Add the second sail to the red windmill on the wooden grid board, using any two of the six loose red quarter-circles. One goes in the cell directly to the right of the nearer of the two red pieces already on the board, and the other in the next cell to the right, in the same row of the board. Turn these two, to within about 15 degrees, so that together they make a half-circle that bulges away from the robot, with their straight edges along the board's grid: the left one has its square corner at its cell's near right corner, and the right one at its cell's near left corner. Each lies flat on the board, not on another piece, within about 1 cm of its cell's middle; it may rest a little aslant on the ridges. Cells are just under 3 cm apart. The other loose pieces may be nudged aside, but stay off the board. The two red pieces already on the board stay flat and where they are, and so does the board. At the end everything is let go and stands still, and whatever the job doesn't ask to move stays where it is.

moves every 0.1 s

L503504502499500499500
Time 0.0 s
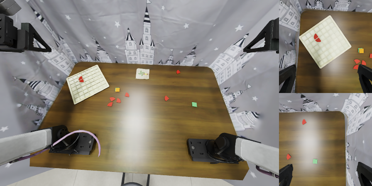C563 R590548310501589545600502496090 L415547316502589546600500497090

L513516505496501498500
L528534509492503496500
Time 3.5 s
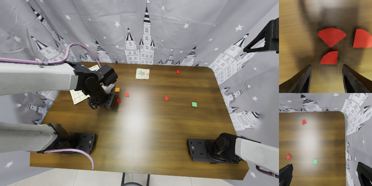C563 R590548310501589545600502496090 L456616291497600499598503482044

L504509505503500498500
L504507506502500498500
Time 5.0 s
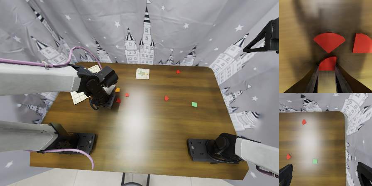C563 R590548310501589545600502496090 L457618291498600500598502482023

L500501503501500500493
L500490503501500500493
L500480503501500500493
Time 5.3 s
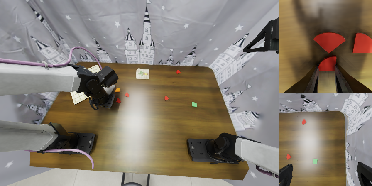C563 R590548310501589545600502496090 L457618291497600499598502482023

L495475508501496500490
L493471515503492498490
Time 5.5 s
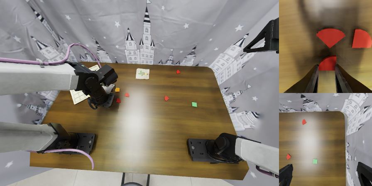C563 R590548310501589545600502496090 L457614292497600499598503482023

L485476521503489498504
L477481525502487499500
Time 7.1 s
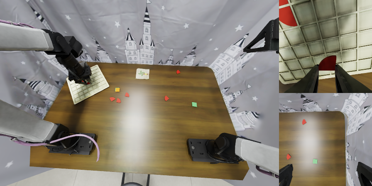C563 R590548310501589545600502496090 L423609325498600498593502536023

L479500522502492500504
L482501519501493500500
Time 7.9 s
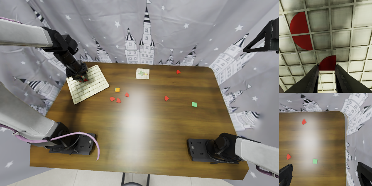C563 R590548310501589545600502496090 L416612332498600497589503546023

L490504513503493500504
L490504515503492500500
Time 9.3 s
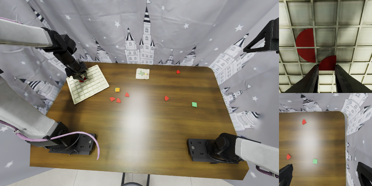C563 R590548310501589545600502496090 L413614336498600499585502553023

L501500499500500499490
L499502501
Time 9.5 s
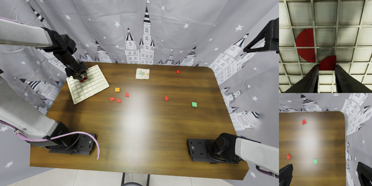C563 R590548310501589545600502496090 L413614336498600499584502553023

L497505502500500499504
L497504502
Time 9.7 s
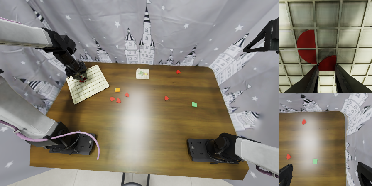C563 R590548310501589545600502496090 L412614336498600499584502554023

L499505501500501500490
L501505501
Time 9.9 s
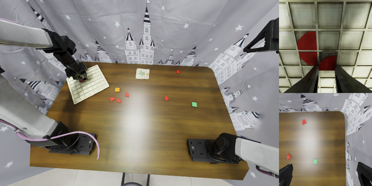C563 R590548310501589545600502496090 L412615336498600499584502554023

L501504501500501500504
L502504500
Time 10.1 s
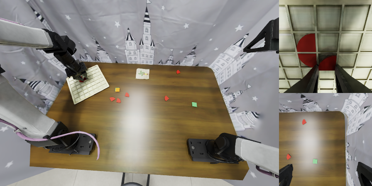C563 R590548310501589545600502496090 L412615336498600499584502555023

L502503499499501499490
L502502499
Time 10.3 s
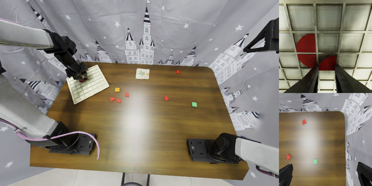C563 R590548310501589545600502496090 L412616336498600499584502554023

L502501499
L502501499
hold
L501501499500501500504
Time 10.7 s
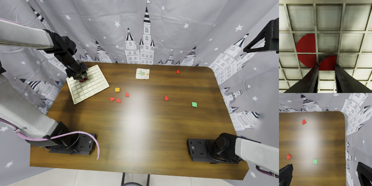C563 R590548310501589545600502496090 L412616336498600499584502555023

L501501499500501500490
L501501499500501500493
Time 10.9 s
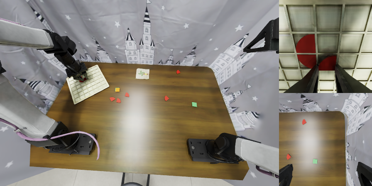C563 R590548310501589545600502496090 L412616336498600499584502555023

L501501499500501500493
L501501498500501500493
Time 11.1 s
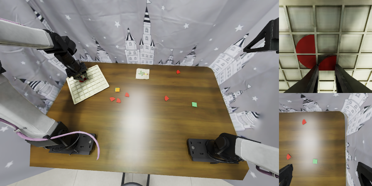C563 R590548310501589545600502496090 L412616336498600500584502554023

L501501498
L501501498
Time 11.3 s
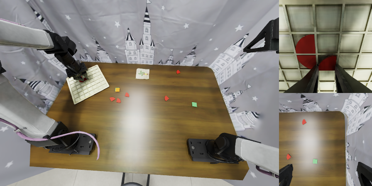C563 R590548310501589545600502496090 L412616336498600499584502554023

hold
hold
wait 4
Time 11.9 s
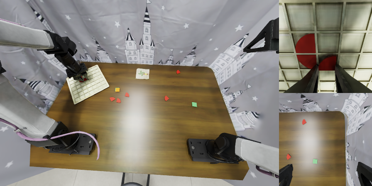C563 R590548310501589545600502496090 L412616336498600499584502554023

L500498500500500500514
L500497500500500500508
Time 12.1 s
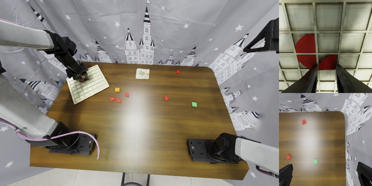C563 R590548310501589545600502496090 L412616336498600499584502554030

L500494500
L500491500
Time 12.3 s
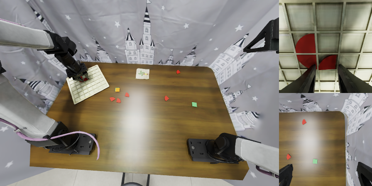C563 R590548310501589545600502496090 L412616336498600499584502554031

L503482499500503500500
L506474498500506500500
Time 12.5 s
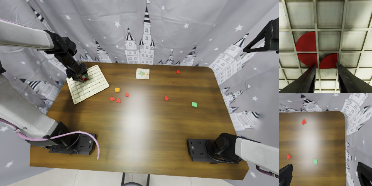C563 R590548310501589545600502496090 L412616335498600497585503553031

L515468496501509500500
L523464495502511500500
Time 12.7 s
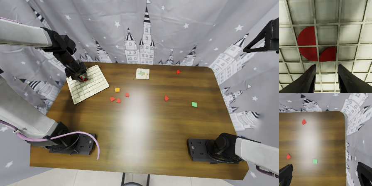C563 R590548310501589545600502496090 L414613334498600498587503550031

L531467491502512500500
L534473488501512500500
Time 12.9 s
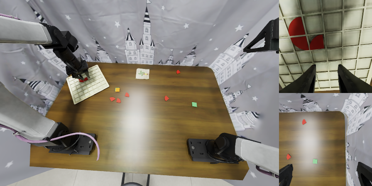C563 R590548310501589545600502496090 L419608334498600500590502543031

L534480485500511500500
L534485481499510500500
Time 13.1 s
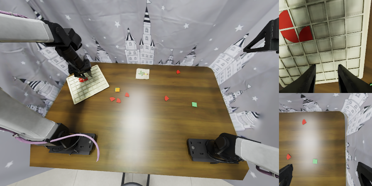C563 R590548310501589545600502496090 L425606332498600500593502537031

L533489480498509500500
L533489481499509500500
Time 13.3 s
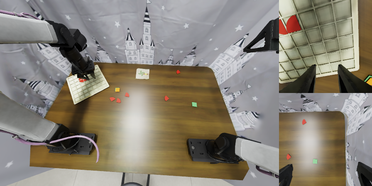C563 R590548310501589545600502496090 L431605329498600500595502531031

L533490482500508500500
L534491482500508500500
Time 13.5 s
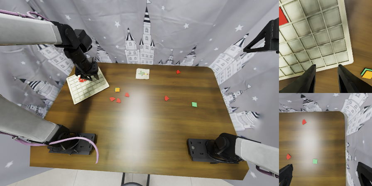C563 R590548310501589545600502496090 L436604327498600500597502524031

L534492483500507500500
L534493484500507500500
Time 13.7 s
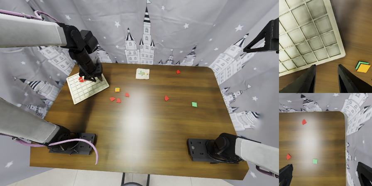C563 R590548310501589545600502496090 L442604324498600500598502518031

L533494483500507500500
L533495483500507500500
